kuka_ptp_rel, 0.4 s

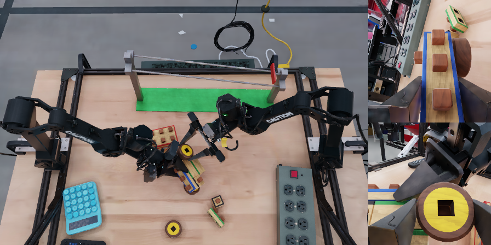R joints -16 109 47 44 -46 -19, 0 8 130, -52 83 -21, 83 55 11, 51. L joints 0 99 37 36 21 77, -61 22 103, -36 -84 -40, -22 49 -84, 31. Camera -304 2 1023, 41 1 -91, 0 -100 -1

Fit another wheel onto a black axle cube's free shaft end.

R: PTP_REL {A1 0.49, A2 2.44, A3 0.46, A4 2.23, A5 0.52, A6 0.20}
R: GRIP(10.8)
L: GRIP(0.0)
